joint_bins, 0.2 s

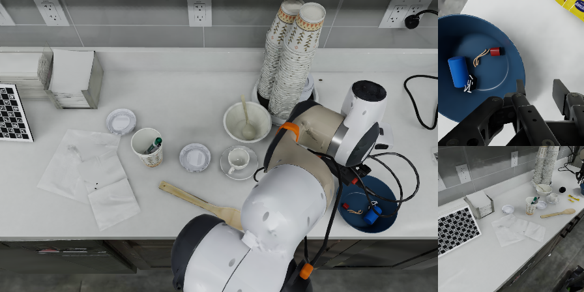R joints -22 29 -16 -91 -2 120 16, 533 -426 114, -12 -12 -99, 76 62 -17, 35. Camera 122 -73 1075, 46 -1 -89, 0 -100 1

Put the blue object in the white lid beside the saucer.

125 128 125 126 123 129 122 106
